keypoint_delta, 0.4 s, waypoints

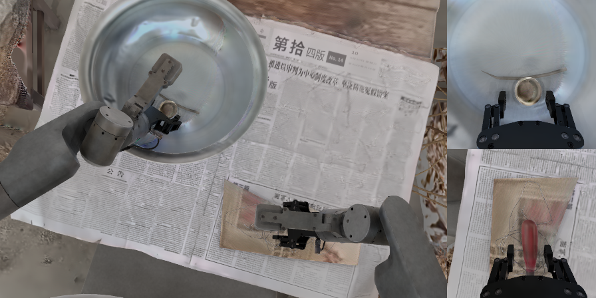R 114 1090 39, -49 87 4, 10 1 100, 42. L -125 1102 267, 25 89 38, 83 1 -56, 55. Camera 1137, 0 99 17, 100 0 0

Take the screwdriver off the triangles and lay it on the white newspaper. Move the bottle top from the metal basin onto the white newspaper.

R496508501502501505501501497 L504509504498500503506500498
